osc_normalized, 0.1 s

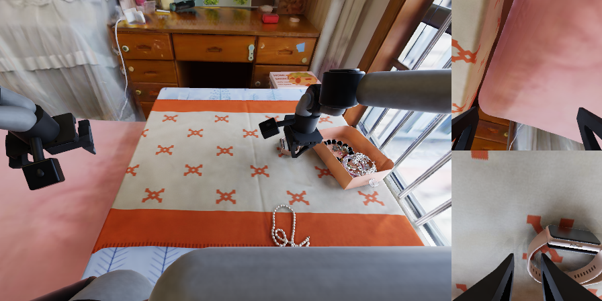R 455 -135 21, -1 1 -100, 100 10 -1, 24. L 361 400 106, 23 10 -97, -43 90 -1, 89. Base. Camera 65 61 438, 69 -1 -73, -1 -100 0

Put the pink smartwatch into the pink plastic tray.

[0.004, 0.000, -0.001, 0.000, -0.006, 0.000, 0.68, 0.000, 0.000, 0.000, 0.000, 0.000, 0.000, -0.98, 0.000, 0.000, 0.000]
